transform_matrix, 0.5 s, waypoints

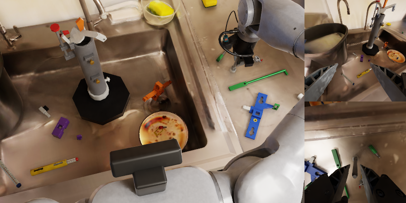R 449 -383 209, 0 0 -100, 100 -6 0, 25. L 244 414 332, 74 -27 -61, -34 -94 1, 83. Camera -71 19 1115, 43 -9 -90, -21 -98 0
right matrix: 0.063 0.998 -0.001 0.449 0.998 -0.063 0.002 -0.383 0.002 -0.001 -1.000 0.209; gripper: 0.025
left matrix: 0.577 -0.342 0.742 0.244 -0.204 -0.940 -0.274 0.414 0.791 0.007 -0.612 0.332; gripper: 0.083

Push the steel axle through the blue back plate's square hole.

right matrix: 0.062 0.998 0.002 0.450 0.998 -0.062 0.004 -0.383 0.004 0.002 -1.000 0.208; gripper: 0.000
